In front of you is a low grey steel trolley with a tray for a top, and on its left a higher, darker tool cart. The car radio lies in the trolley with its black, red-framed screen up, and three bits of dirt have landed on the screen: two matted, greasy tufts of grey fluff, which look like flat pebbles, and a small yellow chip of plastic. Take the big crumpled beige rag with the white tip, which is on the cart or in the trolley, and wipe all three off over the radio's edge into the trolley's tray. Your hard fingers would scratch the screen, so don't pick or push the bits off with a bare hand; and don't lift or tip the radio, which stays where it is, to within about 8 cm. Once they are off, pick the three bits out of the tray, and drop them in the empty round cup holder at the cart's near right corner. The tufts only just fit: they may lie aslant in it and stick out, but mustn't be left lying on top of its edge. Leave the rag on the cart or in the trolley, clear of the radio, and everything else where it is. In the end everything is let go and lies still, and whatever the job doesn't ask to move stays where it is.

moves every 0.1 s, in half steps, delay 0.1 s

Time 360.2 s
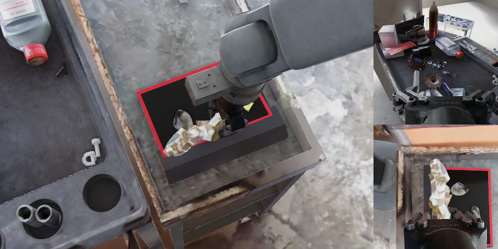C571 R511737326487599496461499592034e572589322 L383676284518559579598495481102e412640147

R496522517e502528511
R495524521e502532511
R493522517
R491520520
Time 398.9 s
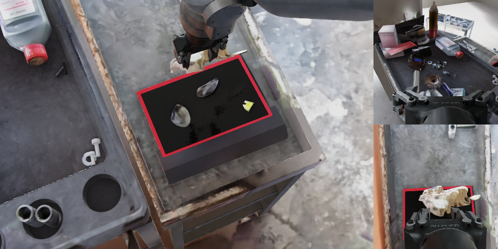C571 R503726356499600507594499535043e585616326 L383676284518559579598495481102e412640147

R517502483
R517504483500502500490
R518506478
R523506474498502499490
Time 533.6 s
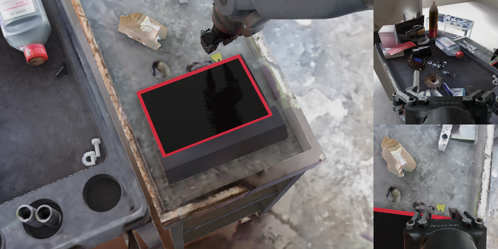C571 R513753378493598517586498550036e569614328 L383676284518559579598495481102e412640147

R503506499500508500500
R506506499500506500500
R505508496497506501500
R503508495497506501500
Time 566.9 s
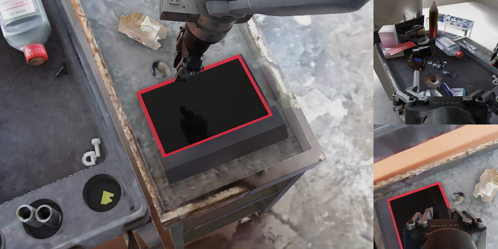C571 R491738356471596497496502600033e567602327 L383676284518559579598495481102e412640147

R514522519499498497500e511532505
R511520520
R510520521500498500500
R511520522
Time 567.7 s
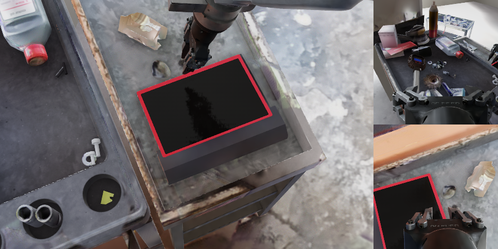C571 R496746365473596495491502600037e567611328 L383676284518559579598495481102e412640147

R510520521
R506512512
R506512509499498497500
R508514510
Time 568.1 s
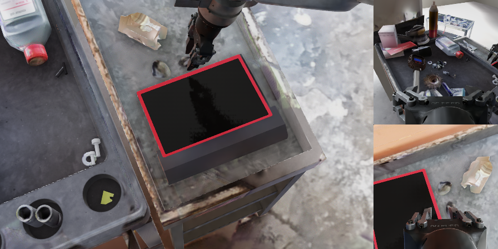C571 R497748368473596495491503600037e567616329 L383676284518559579598495481102e412640147

R508516513e502524501
R511516512e504524501
R505514511499500502500
R505512511
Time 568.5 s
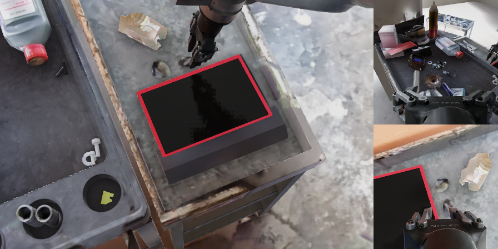C571 R499750371474596495490503599037e567619329 L383676284518559579598495481102e412640147

R505510506
R507510505499498497500
R507510505
R504510505
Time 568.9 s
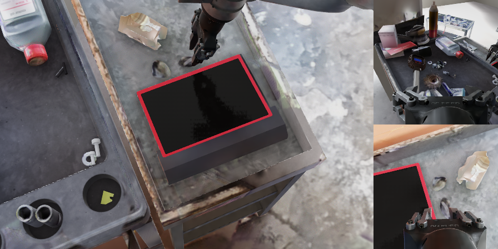C571 R499752372474596494489503599037e566621329 L383676284518559579598495481102e412640147

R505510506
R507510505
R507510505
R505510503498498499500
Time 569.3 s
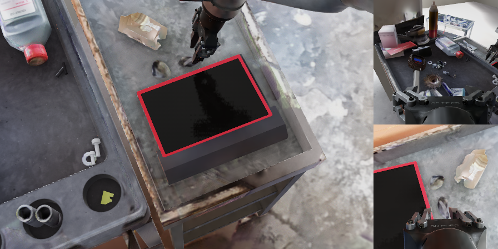C571 R500753374474596495489503599037e565623329 L383676284518559579598495481102e412640147

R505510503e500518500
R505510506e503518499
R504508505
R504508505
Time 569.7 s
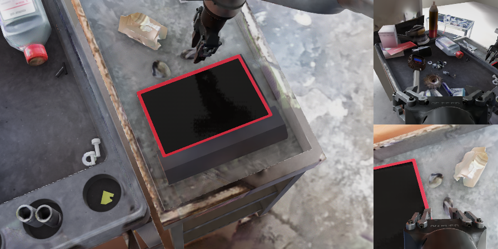C571 R501754375475597494489503599037e565625329 L383676284518559579598495481102e412640147

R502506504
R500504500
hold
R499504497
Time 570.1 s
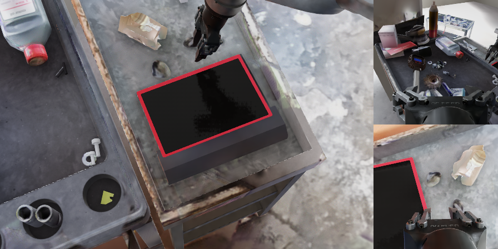C571 R501755376475597494489503599037e565626329 L383676284518559579598495481102e412640147

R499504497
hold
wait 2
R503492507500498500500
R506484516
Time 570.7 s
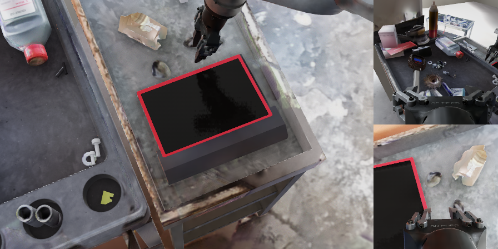C571 R501755376475596493488504599037e564626329 L383676284518559579598495481102e412640147

R506480523
R505488525
R502500521
R504506519
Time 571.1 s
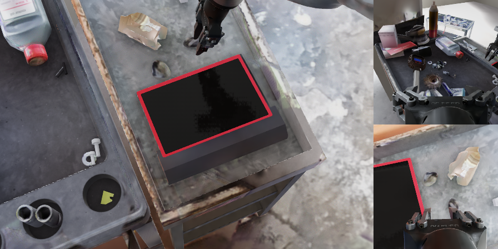C571 R502753380474596493488504599037e563626329 L383676284518559579598495481102e412640147

R506506516
R506504516
R504504515
R502504511
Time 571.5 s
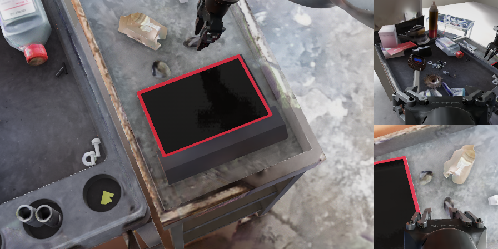C571 R502754383475596493488504599037e562628329 L383676284518559579598495481102e412640147

R503504509
R503504509
R503504509
R502504511
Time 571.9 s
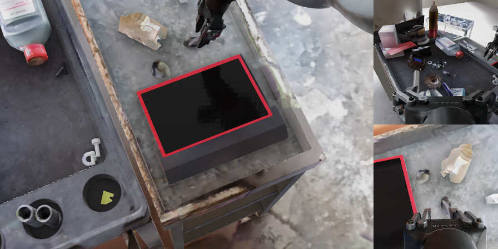C571 R503754384475596493488504599037e560630329 L383676284518559579598495481102e412640147

R504504512
R504504512
R505504511
R503504509
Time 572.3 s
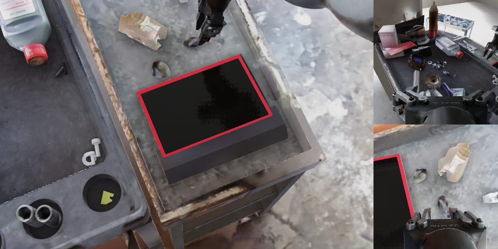C571 R503755386474596493488504599037e559632328 L383676284518559579598495481102e412640147

R503504509
R502504511
R503502507
R502500504
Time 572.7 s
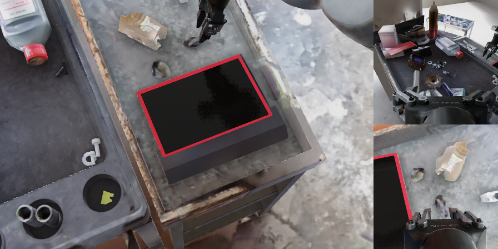C571 R503755388475596493488504599037e558634328 L383676284518559579598495481102e412640147

hold
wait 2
R497508501
R496512499
R493516495
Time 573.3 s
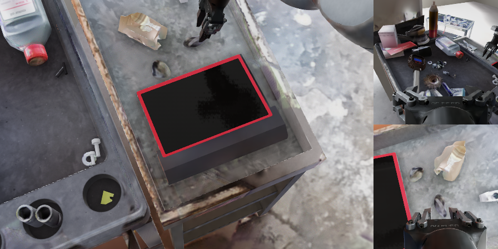C571 R503756388475597494488503599037e557635328 L383676284518559579598495481102e412640147

R494512498
R496510499
R496510499
R496512499
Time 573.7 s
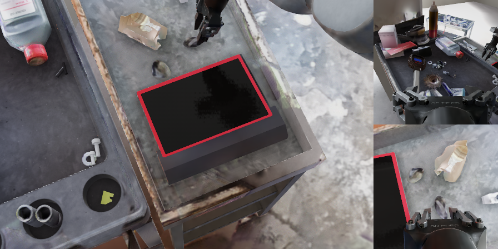C571 R502758388475597494488503599038e555637327 L383676284518559579598495481102e412640147

R494512498
R497508498
R498508499
R500510500
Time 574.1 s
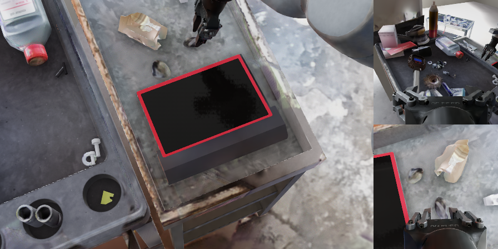C571 R501760388475597494488503599038e554639327 L383676284518559579598495481102e412640147

R500512500
R500508500
R500508500
R500510500
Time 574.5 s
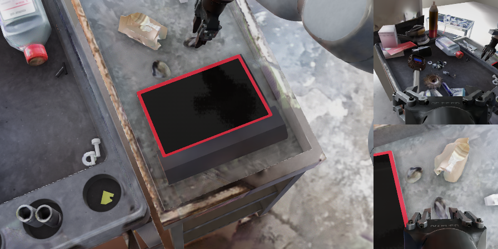C571 R501762388475597494488503599038e553641326 L383676284518559579598495481102e412640147

R501508498
R501506498
R500506500
R500506500
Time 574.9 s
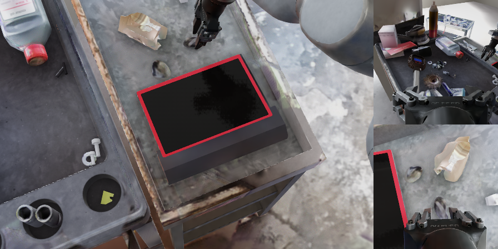C571 R501763388475597494488503599038e553642326 L383676284518559579598495481102e412640147

R498506499
R500504500
R501506498
R501504498500500500463
